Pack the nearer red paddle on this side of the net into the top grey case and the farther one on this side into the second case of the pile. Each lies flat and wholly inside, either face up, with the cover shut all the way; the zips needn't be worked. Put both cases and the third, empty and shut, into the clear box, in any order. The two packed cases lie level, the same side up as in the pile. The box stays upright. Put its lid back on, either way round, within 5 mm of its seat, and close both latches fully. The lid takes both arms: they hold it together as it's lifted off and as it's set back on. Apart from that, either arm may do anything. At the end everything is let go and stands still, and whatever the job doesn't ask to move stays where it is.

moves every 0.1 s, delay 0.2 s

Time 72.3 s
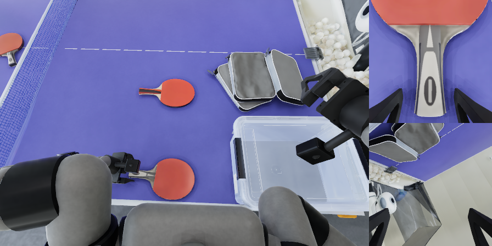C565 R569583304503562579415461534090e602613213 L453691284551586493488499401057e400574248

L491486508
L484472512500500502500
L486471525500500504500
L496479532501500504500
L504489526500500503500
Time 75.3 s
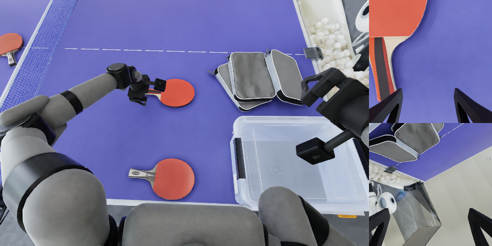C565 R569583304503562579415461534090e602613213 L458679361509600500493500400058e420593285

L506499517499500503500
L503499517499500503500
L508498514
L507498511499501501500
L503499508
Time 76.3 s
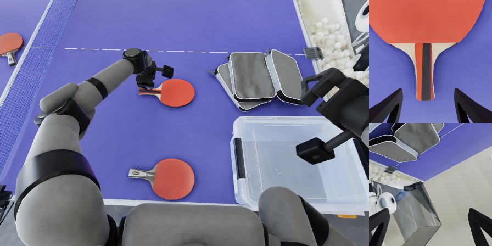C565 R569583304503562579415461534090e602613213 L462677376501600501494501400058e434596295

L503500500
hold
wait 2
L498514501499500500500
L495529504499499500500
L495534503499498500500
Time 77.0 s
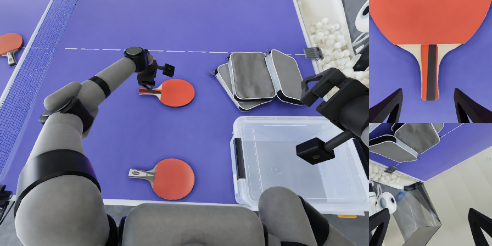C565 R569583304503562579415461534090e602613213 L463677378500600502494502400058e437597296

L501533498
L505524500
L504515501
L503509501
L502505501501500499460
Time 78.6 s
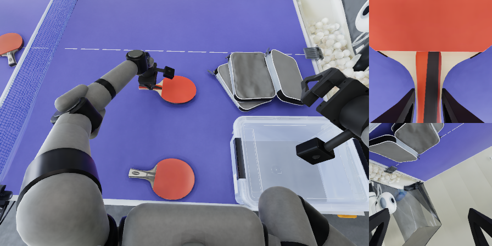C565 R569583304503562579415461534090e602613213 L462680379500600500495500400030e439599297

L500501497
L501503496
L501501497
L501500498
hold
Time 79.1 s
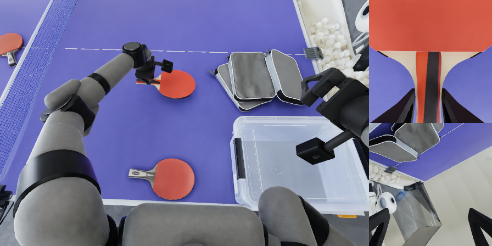C565 R569583304503562579415461534090e602613213 L461675380500600501495501400030e437595297

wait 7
Re500500501
R499500502500499501500e501499502
R499499505499498502500e503498505
R498499508498497503500e504496508
R497498511499496503500e506495511
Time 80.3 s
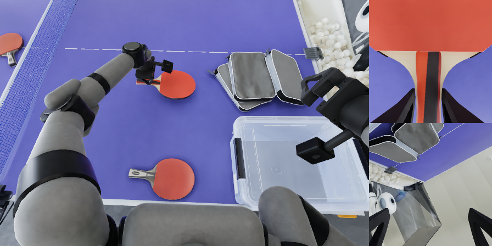C565 R569583305502562578415460534090e602613214 L462675380500600500496500400030e437595297

R496498513499496504500e506494513
R495497515498495504500e507492515
R494497516497495505500e508490517
R493498518496494505500e508489519
R492499520496494505500e508487520
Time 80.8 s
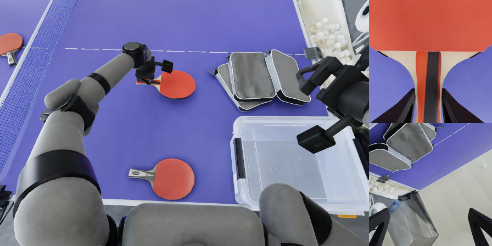C565 R567584311492566575415456530090e605610219 L462674380500600500496500400029e437595297

R492498522495495505500e508485521
R491500523494495505500e508483522
R492501524494496505500e507482522
R492503525493496505500e506480521
R493505525492497504500e505477521
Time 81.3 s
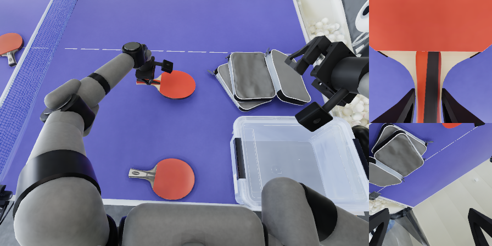C565 R564586321478572566417451527090e609603229 L462674380500600500496500400029e437595297

R494506524491498503500e505476521
R495508524491498503500e503474520
R498509524491500502500e502473518
R500512522490501501500e501471516
R503515520490502500500e500470514
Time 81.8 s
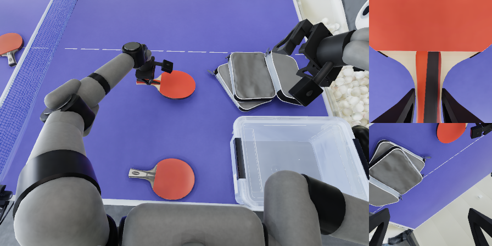C565 R561591333469580551420449532090e612592239 L462674380500600500496500400029e437595297

R509515518490504499500e499470512
R513520515489506498500e498470510
R516525512487507499500e498471508
R522522509489508498500e497469505
R527512507492509496500e495467501
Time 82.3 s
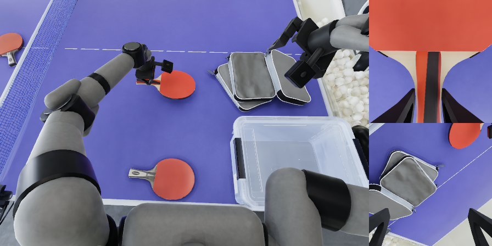C565 R565602341471589534423457547090e611578245 L462674380500600500496500400029e437595297

R531508504493511496500e494468498
R538510500493513495500e493470496
R543517494492514496500e493473493
R545514489492514496500e492472491
R548507486494515495500e490472489
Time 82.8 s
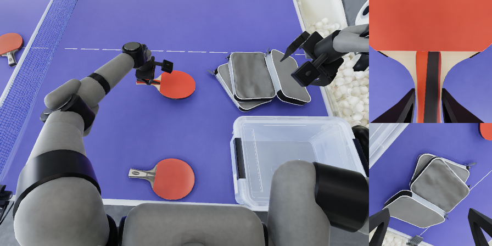C565 R582616340480596519434473570090e608562245 L462674380500600500496500400029e437595297

R550507480494515495500e490473486
R550507476495516495500e490476485
R549504472496516495500e490478483
R548502469496516495500e489480482
R547500467497515495500e489482482
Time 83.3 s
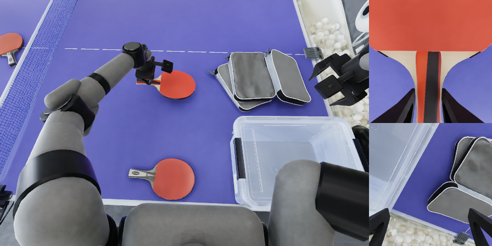C565 R603622329489599510451486586090e604552239 L462674380500600500496500400029e437595297

R544500465497515496500e489484482
R541500463497515497500e489486482
R536499464498514497500e490487482
R532499463499513497500e490489482
R528499465499511497500e491491483
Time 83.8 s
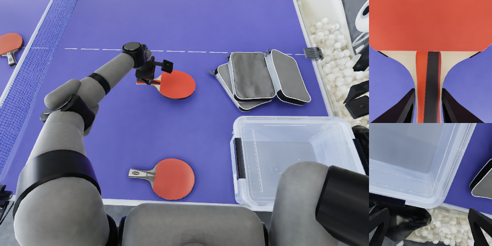C565 R623625310496600503474496597090e599544231 L462674380500600500496500400029e437595297

R525498468499510497500e492492485
R521498473500509498500e493494487
R517499476500508498500e494495489
R514499480500507498500e495496491
R510499486500505499500e496497494
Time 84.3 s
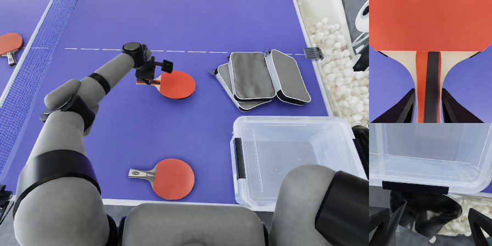C565 R634626292498600500492500600090e595540224 L462674380500600500496500400030e437595297

R507499492e498499496
R504499497e499500498
hold
R501499501
hold
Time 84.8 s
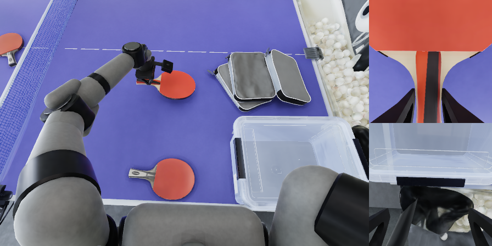C565 R637626287499600499497500600090e593539222 L462674380500600500496500400030e437595296

hold
hold
L506500490500508500490
L512500481500516500490
L516500477501521500490
L513499479501521500490
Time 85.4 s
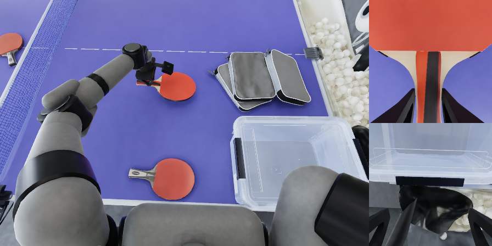C565 R637626287500600500497500600090e593539222 L463675377500600500489500401030e435594296

L513498481502520499490
L514498481502520499490
L515498479501521499490
L514499479501521500490
L514499481502521500490
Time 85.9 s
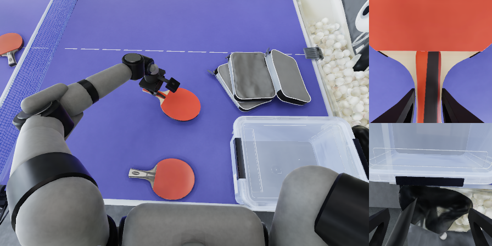C565 R637626287500600500497500600090e593539221 L470675364500600499455499411030e427592291

L514499481502521500490
L515498480502521499490
L515499480502521499490
L515499480501521500490
L515499479501521500490
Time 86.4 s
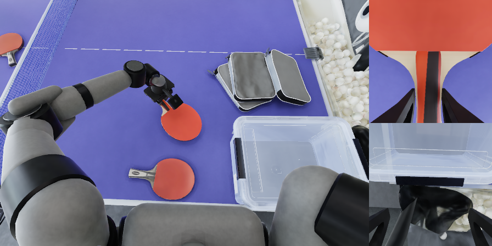C565 R637626287500600500497500600090e593539221 L477675353500600499427500432030e424589288

L516499479501521499490
L516499479501521499490
L516500478501521499490
L517499478501521499490
L517500477501521499490
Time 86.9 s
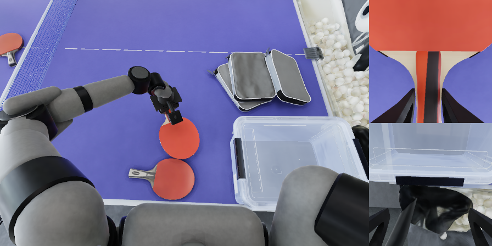C565 R637626287500600500497500600090e593539221 L484675341500600499408499462030e423587287

L517500478501521499490
L518500477501521499490
L517499477501522499490
L520499476500522499490
L520500476500522499490
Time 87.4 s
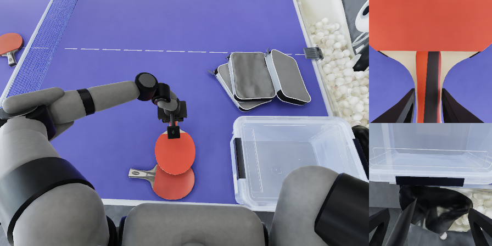C565 R637626287500600500497500600090e593539221 L490675330499600500400499495030e423586287

L520500476500522499490
L519500475500522498490
L519499476500522498490
L518500475500521499490
L513500484500513499490
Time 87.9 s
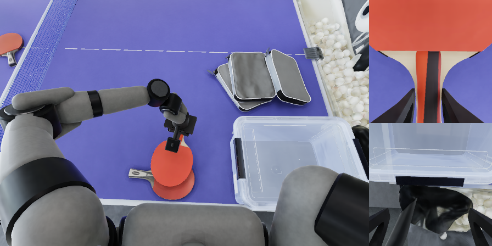C565 R637626287500600500497500600090e593539221 L497675318499600500405499531030e426586289

L512500485499512499490
L511500486500514499490
L513500483500515499490
L509500488499509499490
L507500490499507499490
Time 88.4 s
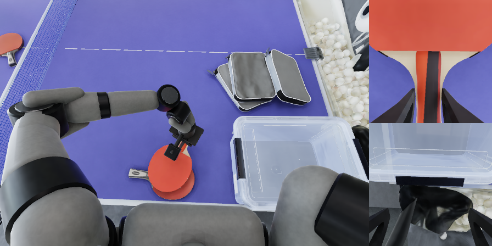C565 R637626287500600500497500600090e593539221 L502675311499600500415499552030e429587291

L506500491499507499490
L507500489499508499490
L507500490500508499490
L507500490500508499490
L506501490499508499490
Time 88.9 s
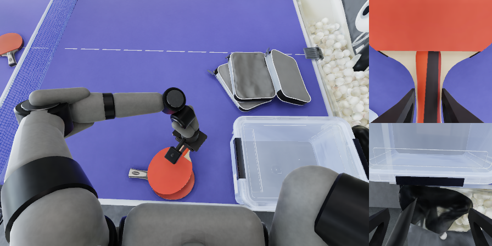C565 R637626287500600500497500600090e593539221 L505675307499600500421499561030e431588292

L506501490499507499490
L504501493499504499490
L503501494
L502501496
L502501496
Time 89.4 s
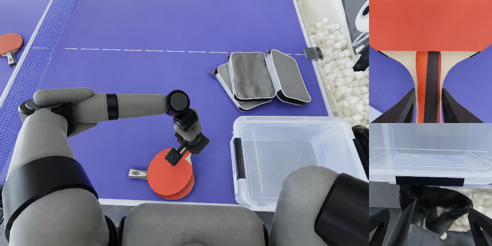C565 R637626287500600500497500600090e593539221 L506675305500600501426499567030e432588292

L502500496
L501501496
L501501497
L501500498
hold
hold
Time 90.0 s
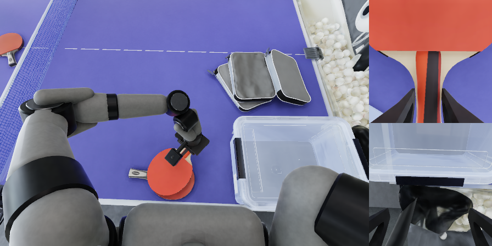C565 R637626287500600500497500600090e593539221 L507675304500600500426500568030e432588292

L506500490500509500490
L512500481500517500490
L517501476500520500490
L517502478500519500490
L512512484500514500490
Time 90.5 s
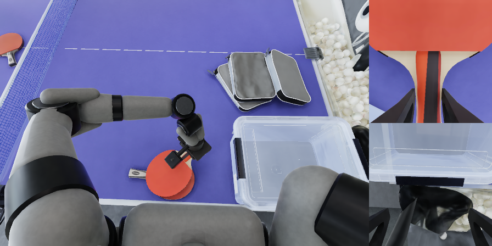C565 R637626287500600500497500600090e593539221 L510675298499600500441499581029e435591294

L509521489500509499490
L503529494499503500490
L499532498
L499523501
L499515500
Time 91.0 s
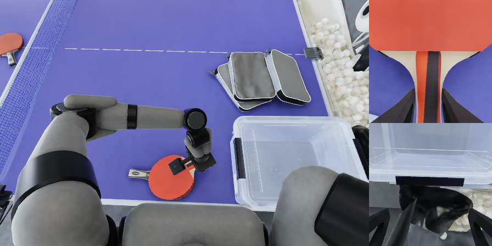C565 R637626287500600500497500600090e593539221 L514683293500600500453500589030e440598295

L498507500500500500522
L498505500500500500522
L498503500500499500520
L498502501
L498502501
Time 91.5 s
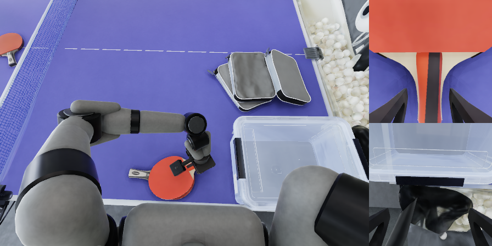C565 R637626287500600500497500600090e593539221 L514688293501600500454500589048e441602294

L499502501
L499502501
L500480502500498501500
L501459503500497500500
L505444510501492499500
L507443515502486499500
L508443517502482499500
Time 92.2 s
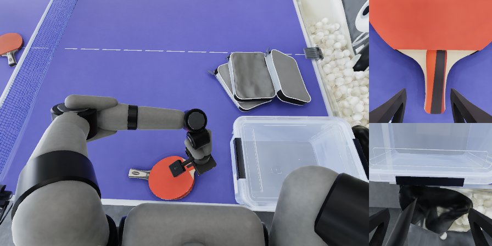C565 R637626287500600500497500600090e593539221 L514677291501600497450503587049e439593295

L509442516501481499500
L510444516501480499500
L511446514501480499500
L514452509501480499500
L516456506501480499500
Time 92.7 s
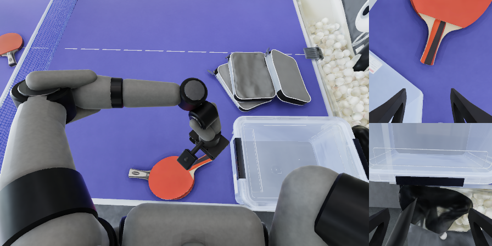C565 R637626287500600500497500600090e593539221 L519652296503600497427504568049e437575294

L519464500500480499500
L521468498500480499500
L524475492500481499500
L526479489500482499500
L526485485499484499505
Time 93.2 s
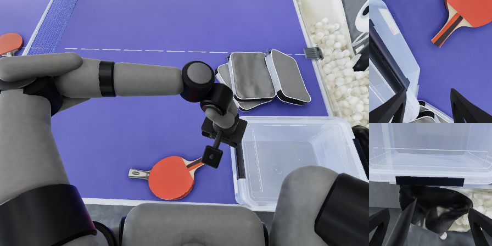C565 R637626287500600500497500600090e593539221 L529634297507600499406507533049e439563292

L523488487500486500505
L519490488500489500500
L511493492500495500500
L509494493499496500500
L510494494499494500500
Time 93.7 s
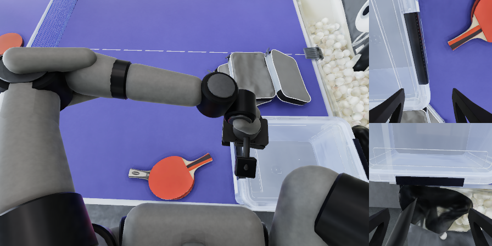C565 R637626287500600500497500600090e593539221 L538629292508600500401508513053e445560293

L511493493500494500500
L509494493500496500500
L508494494500496500500
L507494495499496500500
L507494494499496500500
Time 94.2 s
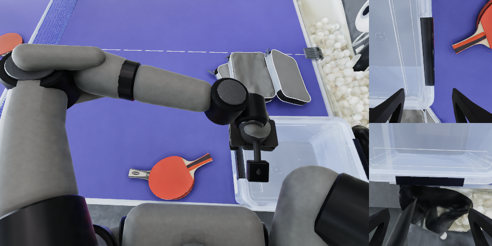C565 R637626287500600500497500600090e593539221 L542628290508600500400508504053e448559294

L507495495500496500500
L505496496
L502497496
L501497498
L501497498
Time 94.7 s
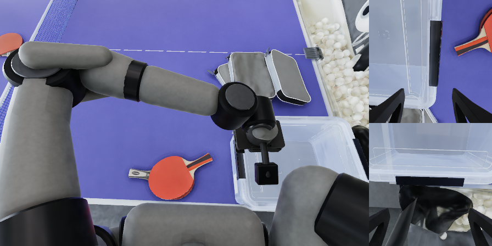C565 R637626287500600500497500600090e593539221 L544627289509600501400509499053e450558294

L501497498
L501497499
L501498499
hold
hold
